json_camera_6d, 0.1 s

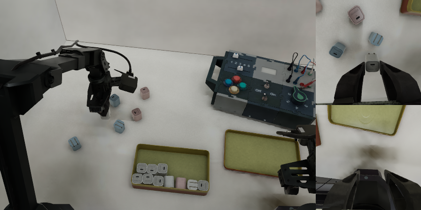R 342 207 680, 0 57 82, 100 -1 0, 52. L -172 14 882, -1 68 73, -2 73 -68, 29. Camera 820, 0 -57 -82
{"right": {"position": [0.342, 0.207, 0.680], "rotation": [-0.007, -0.822, 0.570, 1.000, -0.008, 0.001], "gripper": 0.052}, "left": {"position": [-0.172, 0.014, 0.882], "rotation": [1.000, 0.024, -0.008, -0.023, 0.734, -0.679], "gripper": 0.029}}

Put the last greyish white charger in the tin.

{"right": {"position": [0.342, 0.207, 0.680], "rotation": [-0.007, -0.822, 0.570, 1.000, -0.008, 0.001], "gripper": 0.052}, "left": {"position": [-0.139, 0.028, 0.864], "rotation": [0.999, 0.041, -0.020, -0.043, 0.716, -0.697], "gripper": 0.015}}
